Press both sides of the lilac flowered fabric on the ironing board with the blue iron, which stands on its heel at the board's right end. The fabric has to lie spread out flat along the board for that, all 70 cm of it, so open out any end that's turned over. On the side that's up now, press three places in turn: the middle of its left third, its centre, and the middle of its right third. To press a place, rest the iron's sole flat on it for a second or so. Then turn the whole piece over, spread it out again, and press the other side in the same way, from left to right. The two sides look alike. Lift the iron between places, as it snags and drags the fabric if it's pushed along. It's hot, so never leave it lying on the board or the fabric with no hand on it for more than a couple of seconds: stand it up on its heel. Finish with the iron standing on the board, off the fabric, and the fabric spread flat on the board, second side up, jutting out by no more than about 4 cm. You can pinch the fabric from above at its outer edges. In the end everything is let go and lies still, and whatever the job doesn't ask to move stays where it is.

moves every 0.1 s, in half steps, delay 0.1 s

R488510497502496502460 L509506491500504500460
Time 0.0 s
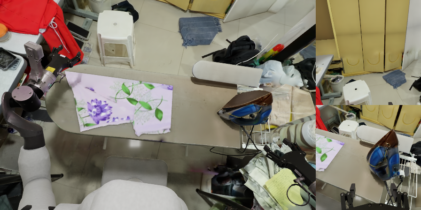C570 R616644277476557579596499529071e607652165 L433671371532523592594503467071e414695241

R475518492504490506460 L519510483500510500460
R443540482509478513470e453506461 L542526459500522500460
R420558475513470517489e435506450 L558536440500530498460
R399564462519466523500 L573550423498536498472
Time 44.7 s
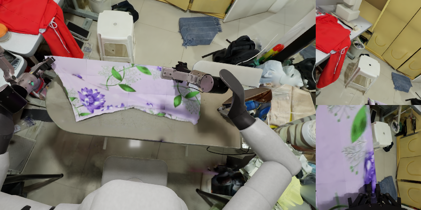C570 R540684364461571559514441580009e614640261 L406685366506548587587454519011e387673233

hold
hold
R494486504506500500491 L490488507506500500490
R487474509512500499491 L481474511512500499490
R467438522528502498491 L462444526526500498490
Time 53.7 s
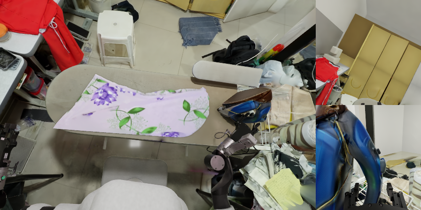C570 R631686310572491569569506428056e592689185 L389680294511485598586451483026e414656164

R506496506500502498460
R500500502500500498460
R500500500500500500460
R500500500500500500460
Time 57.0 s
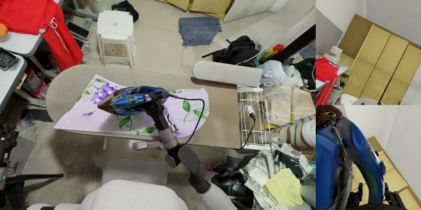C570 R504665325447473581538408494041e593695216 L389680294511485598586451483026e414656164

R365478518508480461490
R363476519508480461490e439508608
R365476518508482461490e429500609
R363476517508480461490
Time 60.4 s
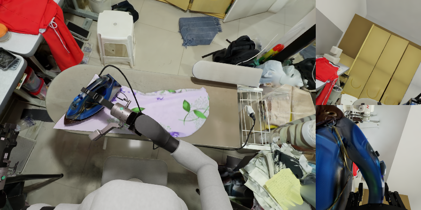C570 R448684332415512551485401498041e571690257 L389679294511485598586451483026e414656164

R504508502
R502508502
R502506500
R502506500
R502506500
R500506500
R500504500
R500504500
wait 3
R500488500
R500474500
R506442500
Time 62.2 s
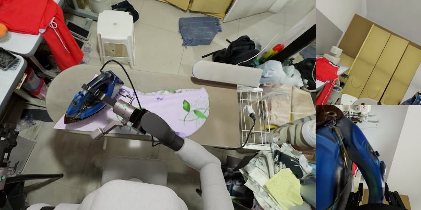C570 R455673331415515550483402499041e578687257 L389679294511485598586451483026e414656164

R624486494
R634492494
R636490495
R634490494e588480428
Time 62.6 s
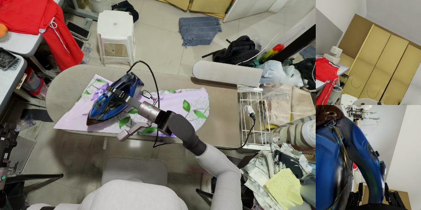C570 R480673330414515550483401500041e596684248 L389679294511485598586451483026e414656164

R634490494e579476425
R610498495
R586506499
R546528497
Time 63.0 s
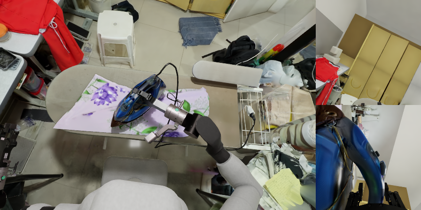C570 R502674328415514550483401499041e609680237 L389679294511485598586451483026e414656164

R522548501
R506548500
R500536498
R498520498
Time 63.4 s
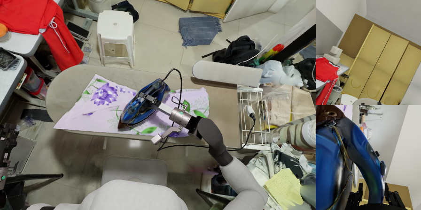C570 R505684328415515551482402499041e611679233 L389679294511485598586451483026e414656164

R498516498
R498508498
R498506498e492510493
R498506498e494510494
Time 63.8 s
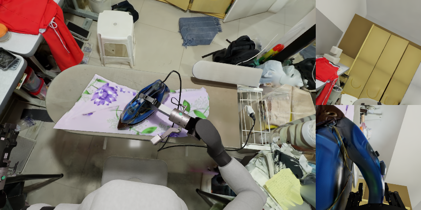C570 R505685329415513551483401498041e610680232 L389679294511485598586451483026e414656164

R498504498
R498504498
R498504498
R498504498
R498504498
R500504498
R500504498
R500504498
R500504498
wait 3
R500488498
R500474500
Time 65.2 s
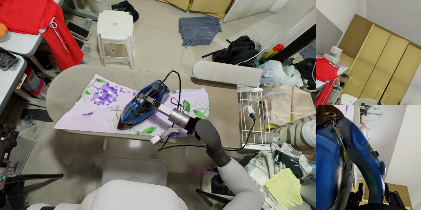C570 R505685328415513550484401499041e610681232 L389679294511485598586451483026e414656164

R506442502502502500490
R514412507504504502490
R547412509508508503490
R577430511510512503490
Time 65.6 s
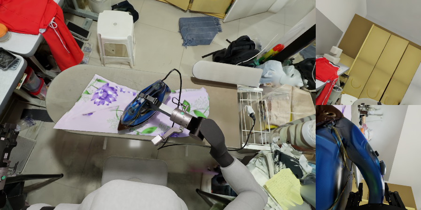C570 R508676327415515551484401502041e613677230 L389679294511485598586451483026e414656164

R613464513508518501490e546458439
R631474510506522502490e547448425
R641480507506522502490
R641482505506522502490
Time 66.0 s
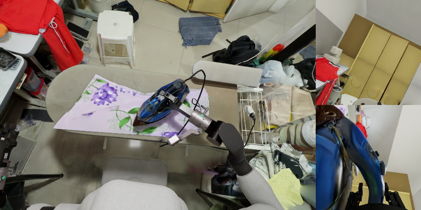C570 R532674328422514562485401502041e622666219 L389679294511485598586451483026e414656164

R639482505506522500490
R639486507504522498490
R615492507504516498490e518430463
R591500506504512498490e504474470
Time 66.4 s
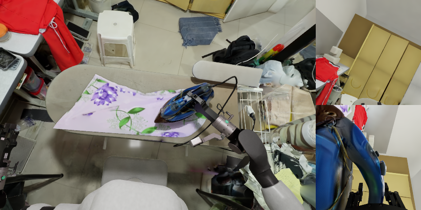C570 R558674328431514571485401504041e629651209 L389679294511485598586451483026e414656164

R552518505504508502490
R526534506506506502490
R506532506
R503512510508502501490
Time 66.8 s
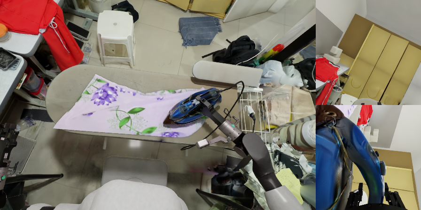C570 R564684327434515573485401506041e628651206 L389679294511485598586451483026e414656164

R503500512508500501490
R505506510
R504504508
R504500506
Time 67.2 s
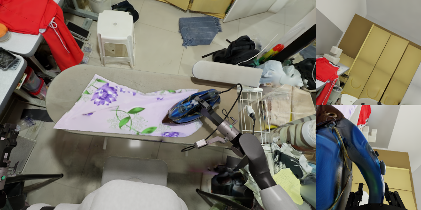C570 R564685328433511573486401502041e627655206 L389679294511485598586451483026e414656164

R504500504
R506500504
R506500504
R504500504
R504500504
R504500504
R504500504
R504500504
R504500502
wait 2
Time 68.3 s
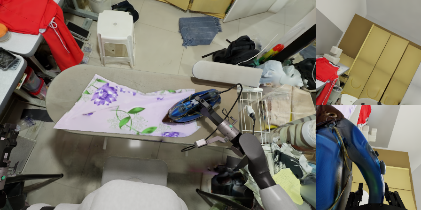C570 R565685329434511574485401502041e627655206 L389679294511485598586451483026e414656164

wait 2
R500486500502500502490
R500470500504500504490
R500436500519502519490
R498404498532502532490
R524406495529510546490
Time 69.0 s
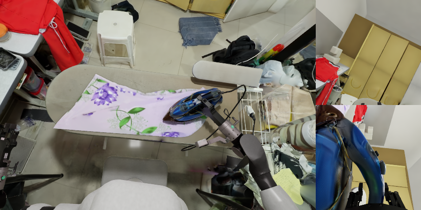C570 R566678329435498576495400494041e626657204 L389679294511485598586451483026e414656164

R551430489519518553490
R569450484514524559490
R577452483512526561490e459556452
R583452481512528563490
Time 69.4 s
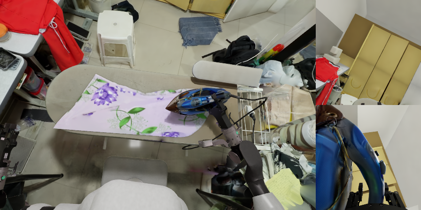C570 R579670327454471584530406484041e620665197 L389679294511485598586451483026e414656164

R583450479514528563490
R579450477514526563490
R577452477516526563490
R577458475516528563490
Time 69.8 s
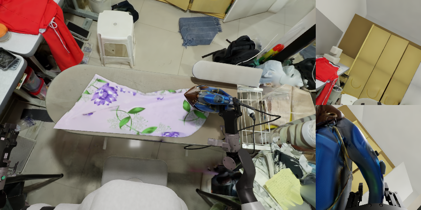C570 R597665324490454588562428469041e611674190 L389679294511485598586451483026e414656164

R576464473516528561490
R572474469518528559490
R572482469518528559490
R570492470518528559490
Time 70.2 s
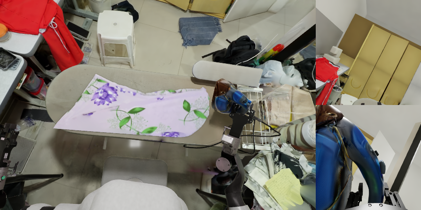C570 R615666319530454583577460450041e601683186 L389679294511485598586451483026e414656164

R566496470520528559490e428554507
R564500470520528557490e427552513
R564498470521528555490
R545502477521524543490
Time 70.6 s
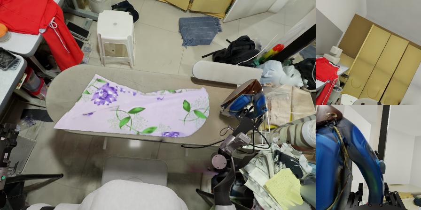C570 R630673313564469570573496432041e589692187 L389679294511485598586451483026e414656164

R523508487518518533490
R506512496513510521490
R498510500511506513490
R494492502510502507490
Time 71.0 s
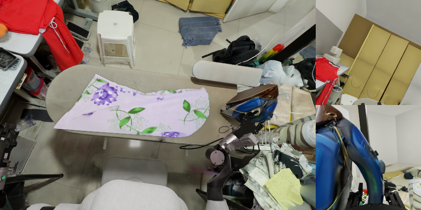C570 R633681311576479562565511425041e582696191 L389679294511485598586451483026e414656164

R494478502510500501490
R494470500510500499490
R494470500510500499490
R494470502510498497490
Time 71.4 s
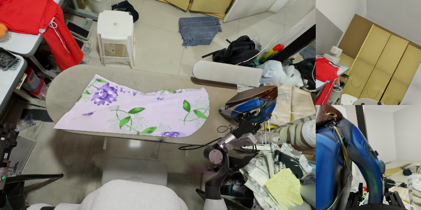C570 R633682311577480561564513424041e580697191 L389679294511485598586451483026e414656164

R494468502510498497490
R496476502506498498490
R498484500
R500492500
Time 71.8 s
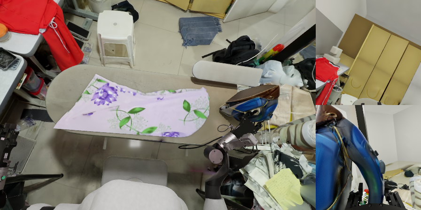C570 R633679311576477561565514425041e580697192 L389679294511485598586451483026e414656164

R500494500
hold
hold
hold
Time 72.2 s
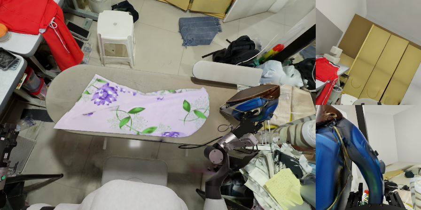C570 R633678311576477561565515425041e581697192 L389679294511485598586451483026e414656164

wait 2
R504516502500502502490
R506530504
R504542502498502504490
R500542502
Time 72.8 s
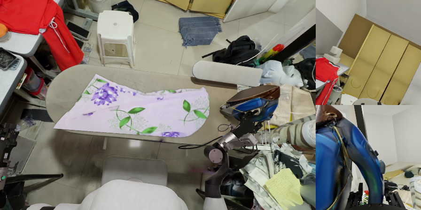C570 R634682312577477560564515424041e580697193 L389679294511485598586451483026e414656164

R494532498
R490526495
R492516495
R496516496
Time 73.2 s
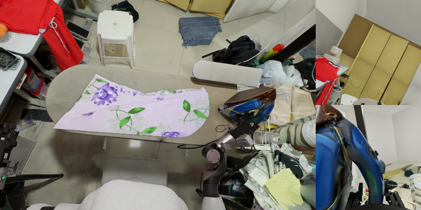C570 R633685311577477560564516425041e579698193 L389679294511485598586451483026e414656164

R498510496498500502514
R498508498498500502512
R498508498498500502510
R500526500492500502500
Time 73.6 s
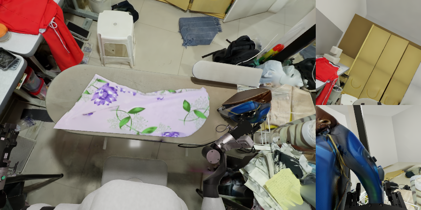C570 R632682311576475559564518425051e579698192 L389679294511485598586451483026e414656164

R500528500492500502500
R500530498492500502500
R500530498492500504500
R500524500494500504500
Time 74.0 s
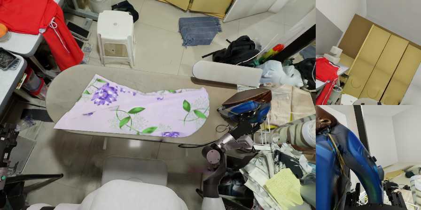C570 R633684311576476560564517425051e579698192 L389679294511485598586451483026e414656164

R500514500
R500510500
R500506500
hold
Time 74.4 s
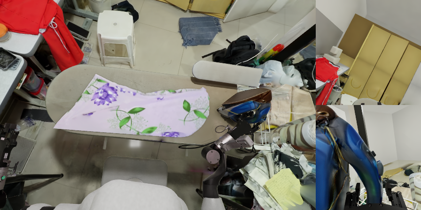C570 R633685311577478560564516425051e579697192 L389679294511485598586451483026e414656164

hold
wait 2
R487500491
R475500482
R452502463
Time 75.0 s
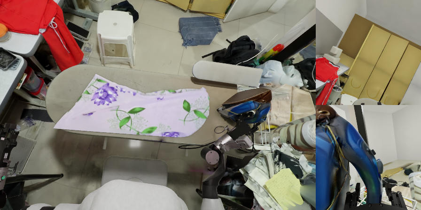C570 R630686309577478560564516425051e577697189 L389679294511485598586451483026e414656164

R435502448
R445504455
R462504468
R483500483
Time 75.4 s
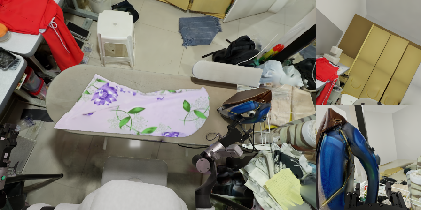C570 R620686301577478560564516425051e573695183 L389679294511485598586451483026e414656164

R496498494
R500496498
hold
hold
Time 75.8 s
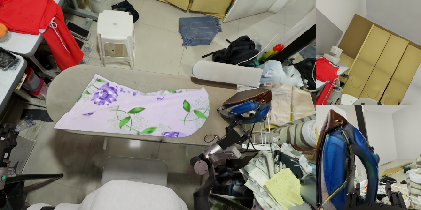C570 R619686301577478561564516425051e572695182 L389679294511485598586451483026e414656164

hold
hold
hold
hold
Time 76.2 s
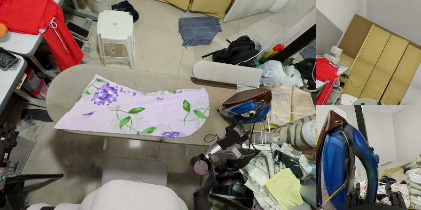C570 R619686300577478560564516425051e572695182 L389679294511485598586451483026e414656164

hold
hold
hold
hold
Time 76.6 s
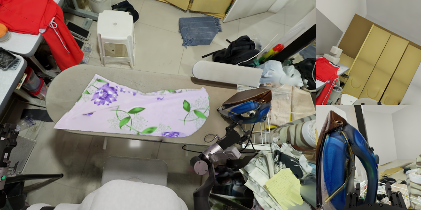C570 R619686300577478560564516425051e572695182 L389679294511485598586451483026e414656164

hold
hold
hold
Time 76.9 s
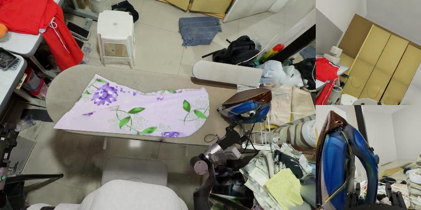C570 R619686300577478560564516425051e572695182 L389679294511485598586451483026e414656164

hold
hold
hold
hold
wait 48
done
